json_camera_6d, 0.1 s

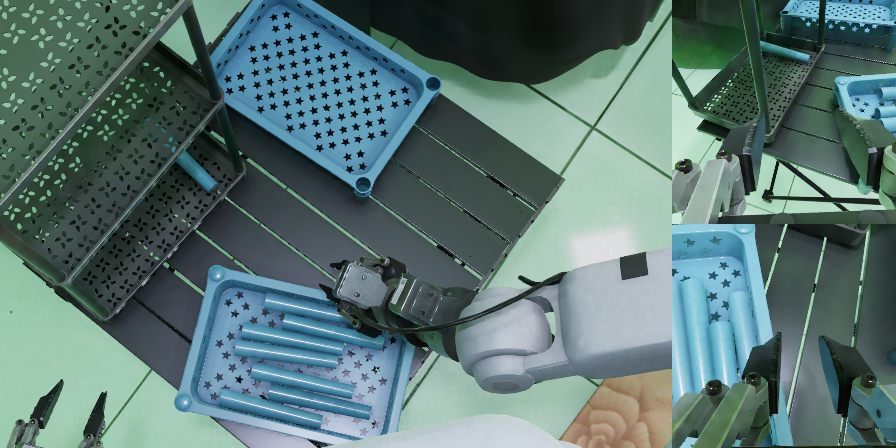R -6 66 1247, -55 -18 82, 41 -91 8, 28. L -283 188 1129, 21 -71 68, 97 24 -6, 45. Camera 1334, 0 -23 -97
{"right": {"position": [-0.006, 0.066, 1.247], "rotation": [-0.730, -0.373, -0.573, 0.406, -0.911, 0.076], "gripper": 0.028}, "left": {"position": [-0.283, 0.188, 1.129], "rotation": [0.121, -0.667, -0.735, 0.969, 0.239, -0.058], "gripper": 0.045}}

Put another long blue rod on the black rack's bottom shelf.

{"right": {"position": [0.046, 0.103, 1.234], "rotation": [-0.735, -0.349, -0.581, 0.327, -0.934, 0.146], "gripper": 0.028}, "left": {"position": [-0.283, 0.188, 1.130], "rotation": [0.121, -0.667, -0.735, 0.969, 0.239, -0.057], "gripper": 0.045}}
